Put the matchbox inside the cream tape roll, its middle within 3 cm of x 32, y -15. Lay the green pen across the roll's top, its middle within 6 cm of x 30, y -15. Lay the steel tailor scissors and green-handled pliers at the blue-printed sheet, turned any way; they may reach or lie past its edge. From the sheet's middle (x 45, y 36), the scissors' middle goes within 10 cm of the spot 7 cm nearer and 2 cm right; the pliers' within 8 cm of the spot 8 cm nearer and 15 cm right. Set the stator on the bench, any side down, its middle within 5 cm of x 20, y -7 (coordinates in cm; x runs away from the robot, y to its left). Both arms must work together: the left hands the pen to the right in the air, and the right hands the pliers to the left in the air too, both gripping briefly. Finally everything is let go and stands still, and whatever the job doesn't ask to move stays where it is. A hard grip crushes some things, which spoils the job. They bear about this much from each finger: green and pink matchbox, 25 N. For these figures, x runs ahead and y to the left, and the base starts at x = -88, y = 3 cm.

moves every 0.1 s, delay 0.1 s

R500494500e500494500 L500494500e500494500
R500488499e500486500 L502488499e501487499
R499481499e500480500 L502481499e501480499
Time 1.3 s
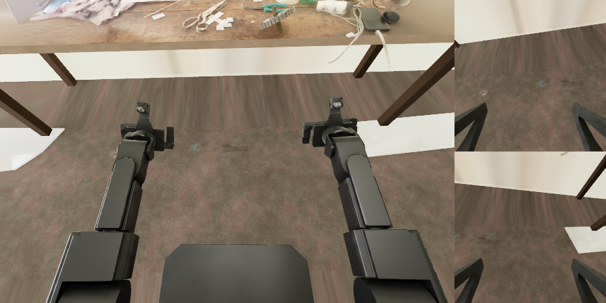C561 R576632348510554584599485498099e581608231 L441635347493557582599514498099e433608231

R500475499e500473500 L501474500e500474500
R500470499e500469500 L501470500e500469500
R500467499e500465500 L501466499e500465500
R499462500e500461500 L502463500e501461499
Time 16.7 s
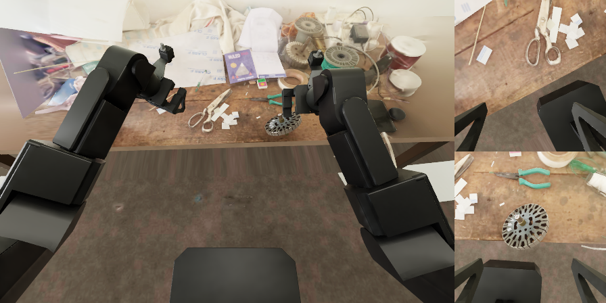C561 R550604348497589546600500507099e588594264 L458604353515594532590500456099e412582271

B521502500
B521502500
B521502500
B521503500
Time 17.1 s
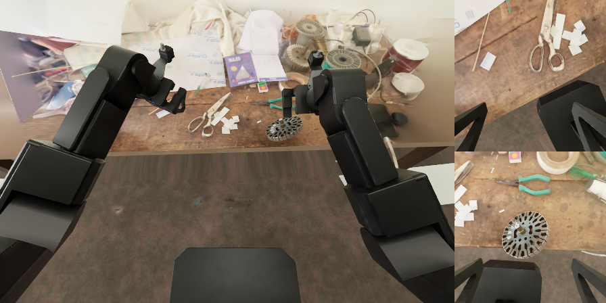C561 R547607346497589546600500506099e584597261 L454607351515594531590500456099e409585270

B521503500
B521503500
B521503500
B521503500
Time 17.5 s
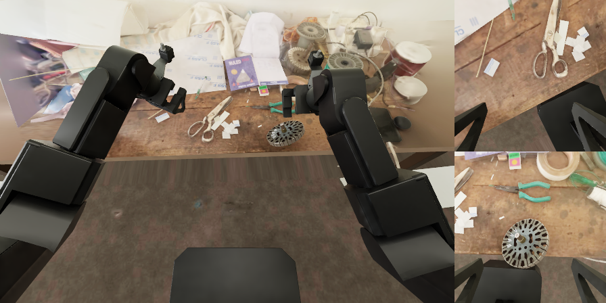C560 R552606347497589546600500506099e589596263 L459606352515594531590500456099e413584271

B521503500
B521503500
B521503500
B521503500
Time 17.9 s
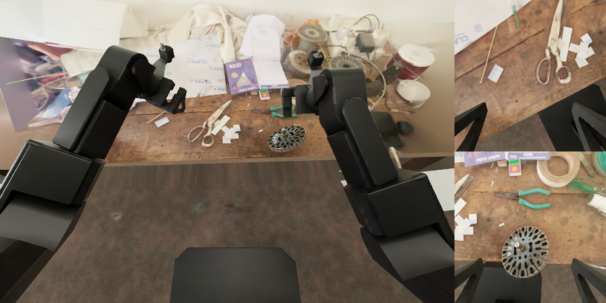C560 R553607343498589546600500505099e589597258 L461607349515594531589500455099e414584269

B521502500
B521502500
B521502500
B521503500
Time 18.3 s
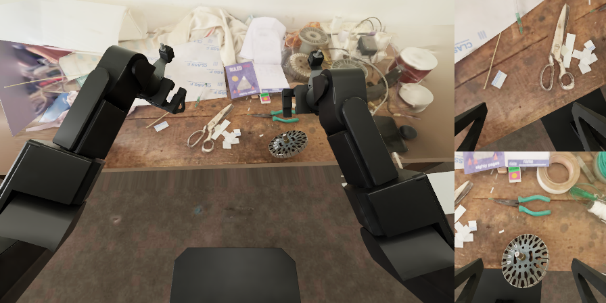C560 R549605345497589546600500506099e585595260 L456605351515594531589500455099e410582270

B521503500
B521503500
B521503500
B521503500
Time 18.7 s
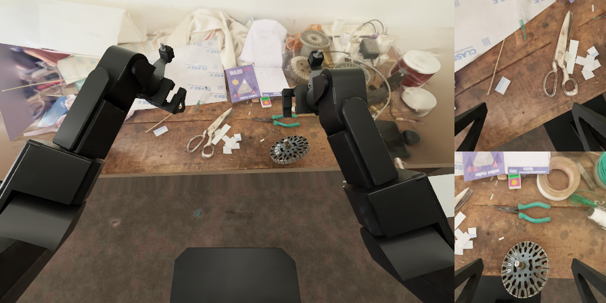C560 R551605347497589546600500506099e588595263 L458605353515594531590500456099e412582271

B521503500
B521503500
B521503500
B521503500
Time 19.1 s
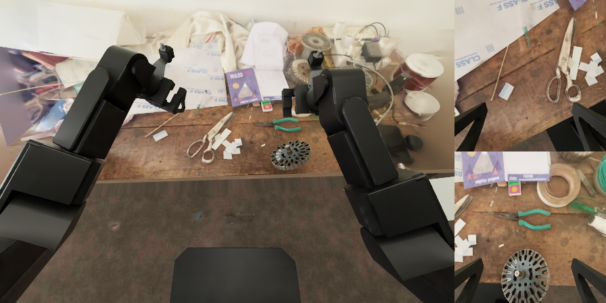C559 R544605345497589546600500507099e581595261 L451605350515594532590500456099e406583268

B520503500
B520502500
B520502500
B521502500
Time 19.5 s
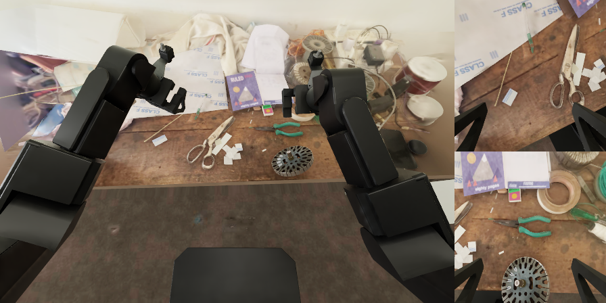C560 R553607347497589546600500506099e590596263 L460607353515594531590500456099e414584272

B521503500
B521503500
B521503500
B521503500
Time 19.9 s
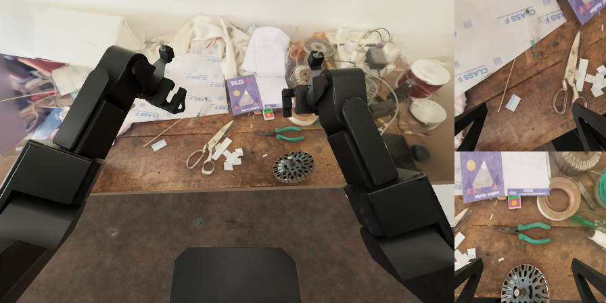C560 R547606345497589546600500506099e585596260 L455606350515594531590500456099e409583268

B521503500
B521503500
B521503500
B521503500
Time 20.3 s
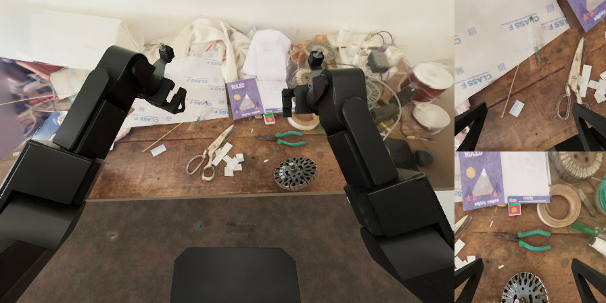C560 R552606344498589546600500505099e588596259 L460606350515594531589500455099e413584270

B521503500
B521503500
B521502500
B521502500
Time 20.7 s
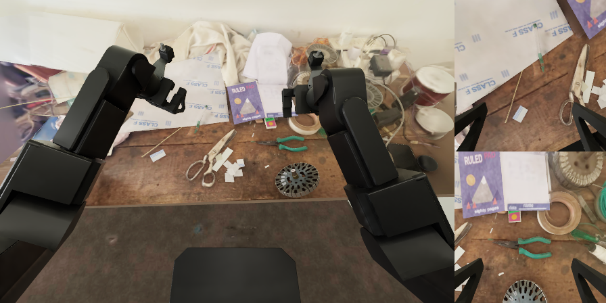C560 R548609344497589546600500506099e585599260 L455609349515594531590500456099e409587268

B521502500
B521503500
B521503500
B521503500
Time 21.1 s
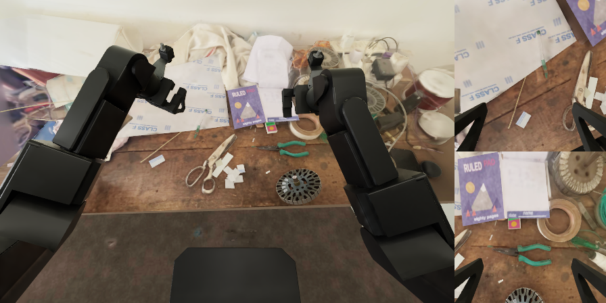C560 R547608344497589546600500507099e585598260 L455608349515594532590500456099e409585267

B521503500
B521503500
B521503500
B521503500
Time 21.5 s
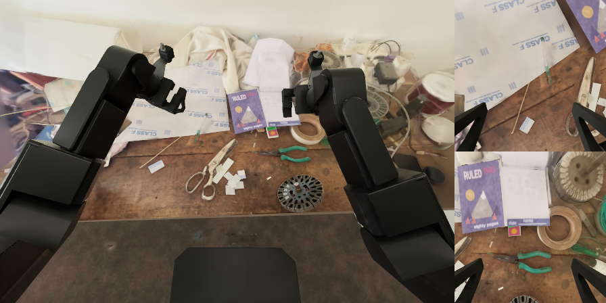C561 R554606347497589546600500506099e591596263 L462606353515594531590500456099e416584272

B521503500
B521503500
B521503500
B516502500
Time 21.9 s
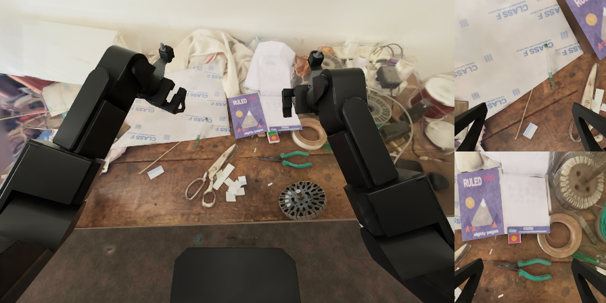C560 R547608348498589546600500505099e583598263 L454608354515594531589500455099e408585273

B511502500
B506501500
hold
hold
